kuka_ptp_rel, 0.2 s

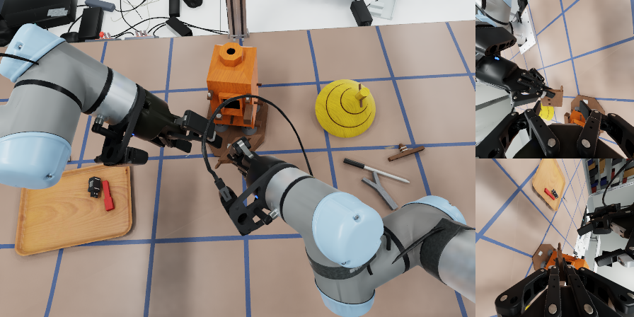R joints 114 -89 136 -188 -81 -98, 426 9 244, 62 46 -64, 52 37 77, 11. L joints -92 -87 -112 -72 54 -168, 438 66 279, -3 -60 -80, 23 77 -59, 84. Camera 166 -19 798, 42 4 -91, -3 -100 -5

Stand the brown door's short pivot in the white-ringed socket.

R: PTP_REL {A1 -0.62, A2 0.31, A3 -0.85, A4 0.92, A5 0.53, A6 3.86}
R: GRIP(0.0)
L: PTP_REL {A1 1.30, A2 2.88, A3 -4.73, A4 6.21, A5 -0.53, A6 -0.49}
